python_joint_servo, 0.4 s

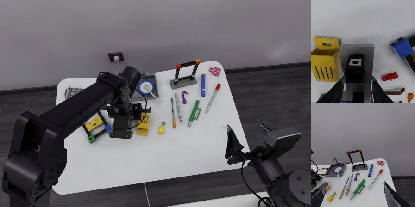R joints 18 3 1 -5 10 12, 241 -259 229, 97 13 -18, 10 -98 -19, 88. L joints -32 133 99 -53 -1 159, 373 65 50, -1 0 -100, 21 98 0, 40. Camera 135 -7 743, 37 -5 -93, -13 -99 0
right.servo_j([0.318, 0.052, 0.022, -0.086, 0.173, 0.207])
right.gripper.move(0.088)
left.servo_j([-0.566, 2.318, 1.720, -0.928, -0.025, 2.780])
left.gripper.move(0.040)

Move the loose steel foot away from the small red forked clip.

left.servo_j([-0.654, 2.124, 1.478, -0.884, -0.028, 2.649])
left.gripper.move(0.000)
